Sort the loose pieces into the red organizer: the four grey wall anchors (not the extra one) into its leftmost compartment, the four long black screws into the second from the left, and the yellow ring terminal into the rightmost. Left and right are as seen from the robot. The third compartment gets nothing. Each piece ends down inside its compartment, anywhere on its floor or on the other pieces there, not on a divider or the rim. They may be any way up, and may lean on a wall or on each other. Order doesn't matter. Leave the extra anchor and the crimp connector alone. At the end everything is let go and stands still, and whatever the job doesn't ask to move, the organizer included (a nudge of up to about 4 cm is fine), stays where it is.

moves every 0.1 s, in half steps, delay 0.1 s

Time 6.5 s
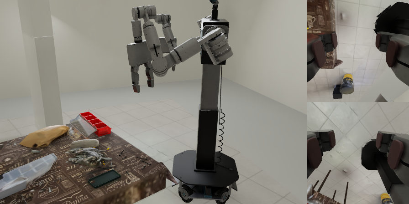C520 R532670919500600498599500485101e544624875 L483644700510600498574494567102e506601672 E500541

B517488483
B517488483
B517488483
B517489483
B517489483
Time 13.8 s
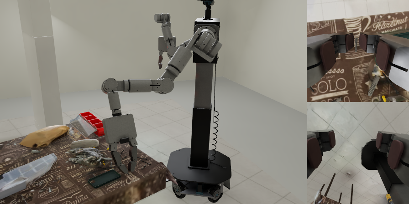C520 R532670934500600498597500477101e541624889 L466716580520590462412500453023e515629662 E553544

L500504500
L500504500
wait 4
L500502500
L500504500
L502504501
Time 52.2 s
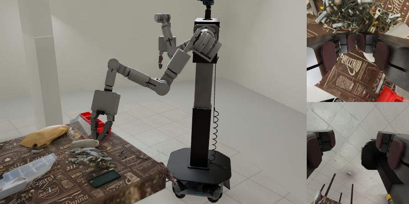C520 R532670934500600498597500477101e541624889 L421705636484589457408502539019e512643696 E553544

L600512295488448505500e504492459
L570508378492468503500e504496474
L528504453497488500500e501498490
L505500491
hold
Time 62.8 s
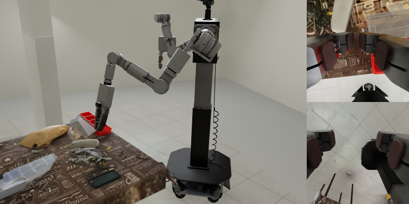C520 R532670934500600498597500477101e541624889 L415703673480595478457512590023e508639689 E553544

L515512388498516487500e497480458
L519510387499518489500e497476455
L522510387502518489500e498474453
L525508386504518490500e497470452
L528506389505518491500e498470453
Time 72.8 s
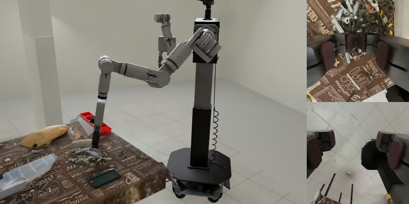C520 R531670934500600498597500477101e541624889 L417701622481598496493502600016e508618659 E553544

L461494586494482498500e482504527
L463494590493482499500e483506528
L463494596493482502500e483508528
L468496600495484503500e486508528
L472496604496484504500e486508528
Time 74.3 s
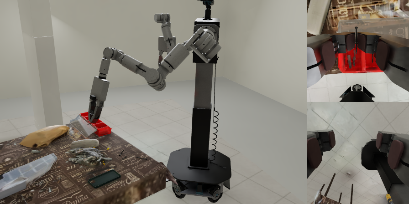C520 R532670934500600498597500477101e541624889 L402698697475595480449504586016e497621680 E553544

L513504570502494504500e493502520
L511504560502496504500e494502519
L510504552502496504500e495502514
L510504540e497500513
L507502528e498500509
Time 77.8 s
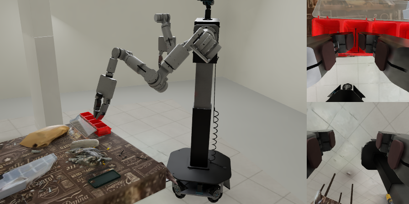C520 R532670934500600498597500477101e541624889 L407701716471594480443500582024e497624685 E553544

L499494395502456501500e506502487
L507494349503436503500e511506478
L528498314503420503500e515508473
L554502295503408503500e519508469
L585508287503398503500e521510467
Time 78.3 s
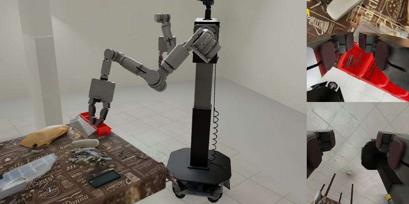C520 R532670934500600498597500477101e541624889 L408699686481594471413497549024e498624682 E553544

L618512292502392501500e523510467
L646518312500390497500e522508469
L664520340498394496500e522508472
L673520375498400493500e522508474
L668522408498408490500e521506476
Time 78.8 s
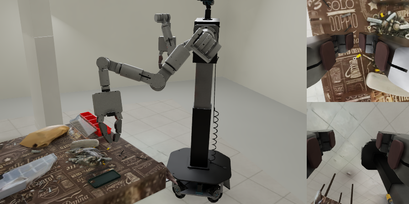C520 R532670934500600498597500477101e541624889 L445703632517594469416497446024e505627673 E553544

L652518439498420490500e517506480
L628514463498434490500e516506485
L597510481498452493500e512506489
L556506491498474496500e508504494
L521504497500490497500e503500497
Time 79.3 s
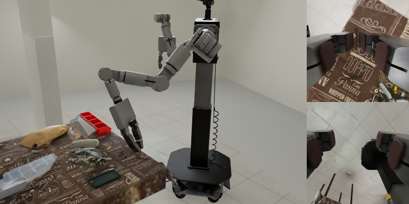C520 R531670934500600498597500477101e541624889 L479707619539591484462500407024e509628669 E553544

hold
hold
hold
hold
L499518499e501504501
L497548497e504510504
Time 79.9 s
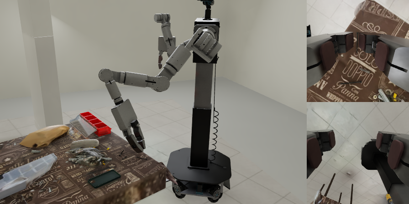C520 R531670934500600498597500477101e541624889 L481707619540590486465501406024e509628668 E553544

L500554497e506512505
L503530500e503506503
L501506501
hold
hold
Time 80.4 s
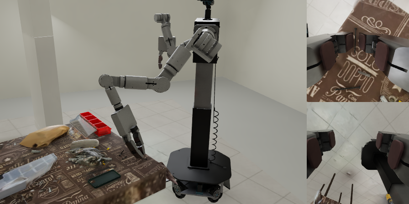C520 R531670934500600498597500477101e541624889 L480715618540591485465500406024e510629669 E553544

hold
L500502500
L500504500
L500506503
L500504503
L501504501
L501506501
L501506501
L501504501
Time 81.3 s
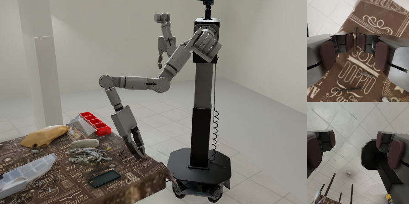C520 R531670934500600498597500477101e541624889 L481716618540590485465500406024e510630669 E553544

L499504501
L499504501
hold
Le498504509
Le498504509
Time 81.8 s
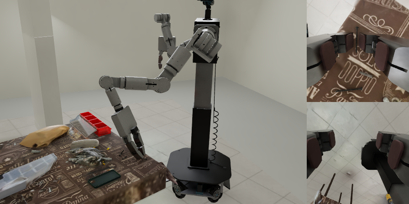C520 R531670934500600498597500477101e541624889 L481717619540590485465500406024e510630669 E553544

hold
hold
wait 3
L501502499
L500502500500500500492
L500502500500500500492
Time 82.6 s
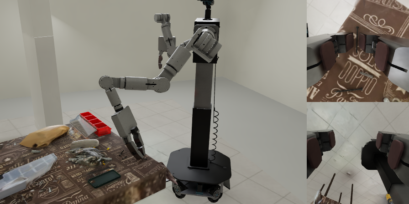C520 R531670934500600498597500477101e541624889 L481717619540590485465500406020e510630670 E553544

hold
L501504499
hold
hold
hold
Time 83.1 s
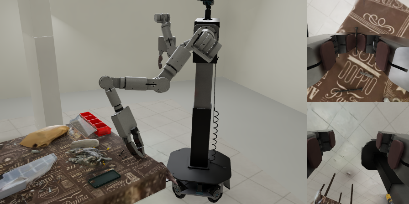C520 R531670934500600498597500477101e541624889 L480717619540591485465500406016e510630670 E553544

hold
L502490504
L502480507
L501474508
L502474510
L500482506
L500482506
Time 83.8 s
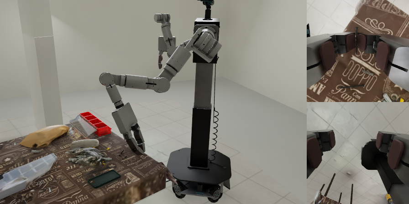C520 R531670934500600498597500477101e541624889 L481713620540590485465500406015e510631671 E553544

L502478507
L502474507
L502474507
L500482506
L500494503
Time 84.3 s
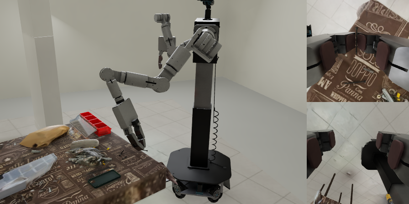C520 R531670934500600498597500477101e541624889 L482706622540590485465500406015e510630671 E553544

hold
hold
hold
L489500501500506500500e499500501
L459496504502520504500e496498504
L420490509501540508500e492498506
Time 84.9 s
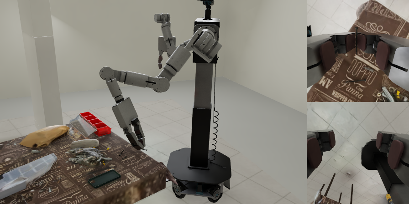C520 R531670934500600498597500477101e541624889 L480706622539591484462500408015e509630671 E553544

L382486524502558510500e489496509
L354482544504576511500e484490512
L334478573504588511500e481490515
L327478606501598508500e478490518
L330476638500606506500e477488520
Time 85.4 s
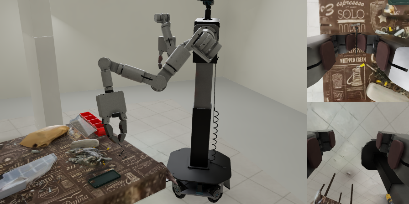C520 R531670934500600498597500477101e541624889 L449702632518594470418498443015e506628674 E553544

L346480671500608503500e477488523
L370486692499608501500e479488524
L402494704496604499500e482490524
L436500702494596498500e482490524
L465504688496586496500e484492521
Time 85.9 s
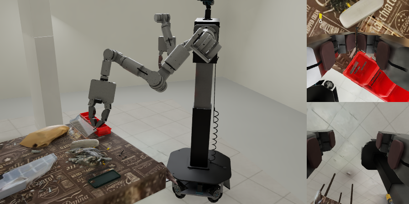C520 R532670934500600498597500477101e541624889 L410698682481594471411497546015e500625680 E553544

L487508660497572495500e487492518
L499508619497552497500e491496513
L503504569498530499500e496498507
L503502527500512500500e499500502
L500500506
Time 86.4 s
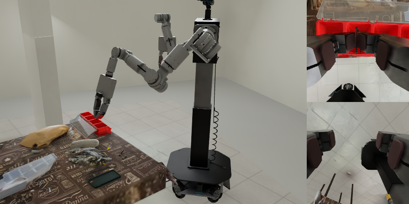C520 R532670934500600498597500477101e541624889 L407700715472594480444500583015e497623684 E553544

hold
hold
hold
L498512499
L497524497
L498526496
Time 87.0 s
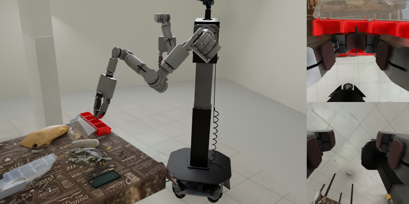C520 R532670934500600498597500477101e541624889 L407701716471594481445500584015e497624684 E553544

L498522496
L498522496
L498520496
L498512496
L500508497
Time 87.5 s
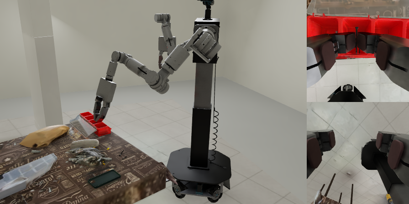C520 R532670934500600498597500477101e541624889 L406706715471594481445500583015e498626684 E553544

L501508498
L501504498500500500508
L500498500500500500508
L500484500
L500474500
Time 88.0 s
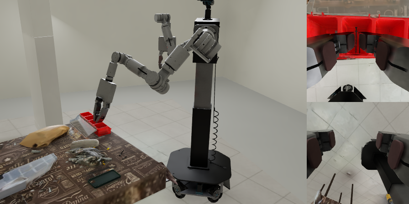C520 R532670934500600498597500477101e541624889 L406707714471594481445500583023e498626684 E553544

L499470502
L499472502
L499480502
L498492499
hold
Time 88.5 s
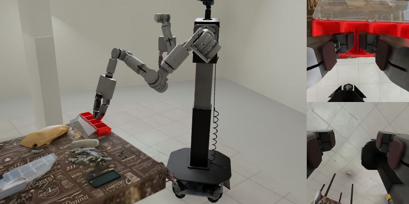C520 R532670934500600498597500477101e541624889 L406701714471594481445500583023e497624684 E553544

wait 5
L499498502e499500504
L492492501502500501500e502506507
L483484498505502504500e508514507
L476476495508504507500e514522505
L471472485509504508500e519528506
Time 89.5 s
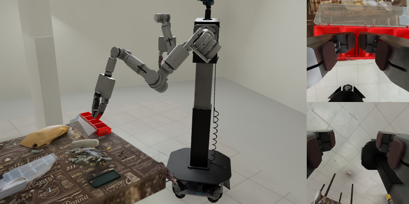C520 R532670934500600498597500477101e541624889 L403698713469594483446497584023e498626684 E553544

L468468472509502511500e523534507
L471468454509500511500e529540509
L479472433508498512500e533544513
L488478410505496512500e539548513
L504486386504492511500e542548516
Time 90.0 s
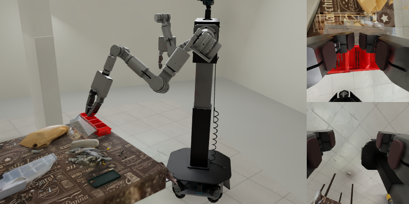C520 R532670934500600498597500477101e541624889 L396689701459591490449486585023e505635687 E553544

L524498367502488507500e542546518
L545512351499486504500e545546521
L567524341496484502500e548546521
L591536338496482499500e551544521
L614544342494480495500e550540522
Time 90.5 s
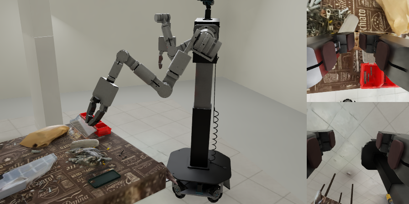C520 R532670934500600498597500477101e541624889 L406690662456588483441485579023e517646691 E553544

L630550351494480492500e548536524
L639552366494482489500e545532521
L641550384494482489500e544528520
L633544406495484490500e538524520
L616538429496488489500e531518516
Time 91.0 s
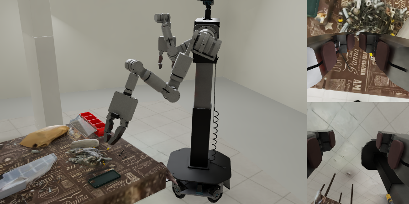C520 R532670934500600498597500477101e541624889 L440702626466590471428495569023e528654696 E553544

L588526452497490492500e520512510
L552516474498494496500e513508509
L522508493e505502504
L506502500
hold
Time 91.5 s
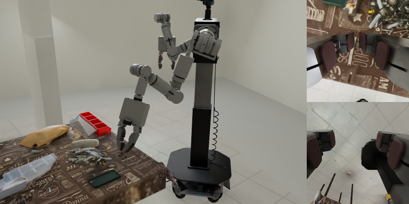C520 R531670934500600498597500477101e541624889 L457707617473590467424500565023e533657699 E553544

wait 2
L499520501e509504505
L499552504e525514514
L503560505e528516517
L506534505e515508508
L503508503
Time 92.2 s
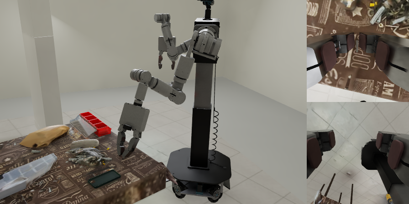C520 R531670934500600498597500477101e541624889 L457715617473590467424501565023e536659701 E553544

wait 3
L500504500
L497504500
L499504502
L499504502e488496519
L499506502e484494524
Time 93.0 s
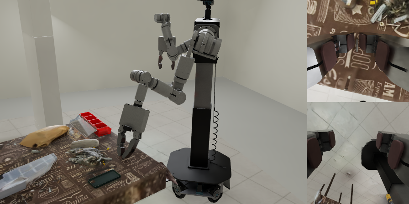C520 R531670934500600498597500477101e541624889 L456716617473590467424501565023e537659701 E553544

L497506503
L500506503
L499504502
L500502500e491496513
Le489496512
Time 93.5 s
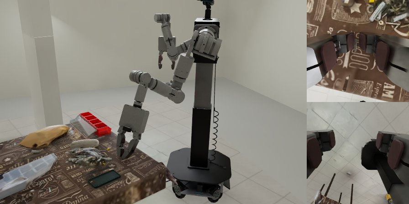C520 R531670934500600498597500477101e541624889 L456717618473590467424500565023e535659704 E553544

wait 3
L503500500
hold
L501502498500500500493
L500502500500500500493e487494515
L500502500e484492521
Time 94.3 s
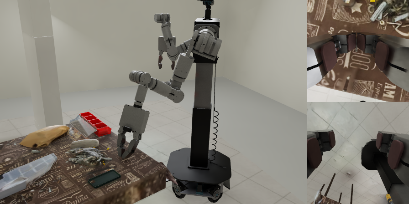C520 R531670934500600498597500477101e541624889 L456717618473590467424500565017e534658706 E553544

L499502501
L501504501
hold
Le487492515
Le487492515
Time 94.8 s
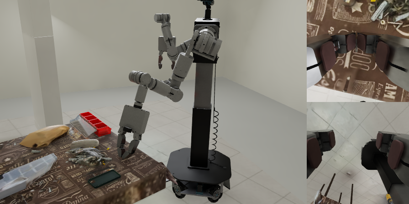C520 R531670934500600498597500477101e541624889 L456718618473590467424500565016e533657708 E553544

L496490504
L493478505
L493474505
L492474506e469482518
L495482503e470482522
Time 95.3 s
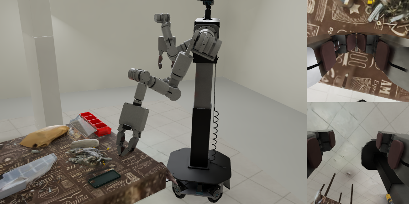C520 R531670934500600498597500477101e541624889 L455714619473591467424500565016e529656710 E553544

L492482506
L493478507
L492474506
L492472506e469478518
L495482503e472478520
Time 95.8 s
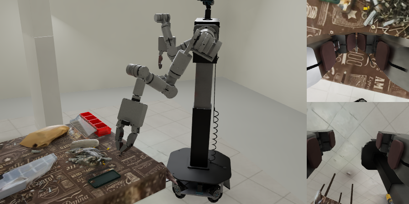C520 R532670934500600498597500477101e541624889 L454708620473591467424500565016e524652711 E553544

L496494505
hold
hold
hold
hold
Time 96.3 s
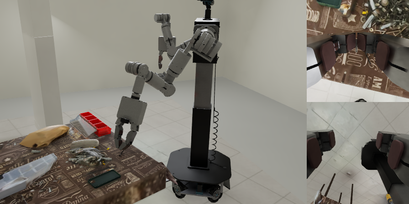C520 R532670934500600498597500477101e541624889 L453705620472590467424500565016e521650713 E553544

hold
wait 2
L489500512e499500502
L460498545503506500500e496498507
L428496588506512500500e492494512
L405494629507516498500e490492518
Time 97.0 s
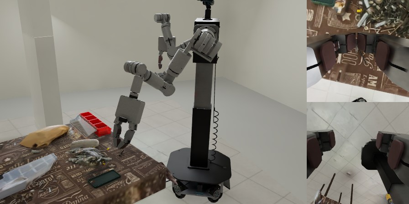C520 R531670934500600498597500477101e541624889 L448705626472591469425500566016e520650715 E553544

L398490661508518497500e487490523
L401486682505520497500e486488528
L414484691504520496500e486488531
L435484688502520494500e486488531
L453482672500518494500e488488529
